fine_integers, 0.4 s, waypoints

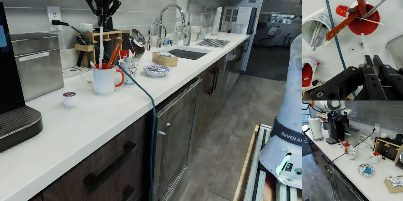R 682 50 273, 22 -7 -97, 42 91 3, 11. Camera 95 642 331, 47 -78 -41, -85 -53 5
68197,4976,27276,6241,28387,-306,1057

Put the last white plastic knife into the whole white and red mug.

68005,5475,27384,6200,28197,-1084,5
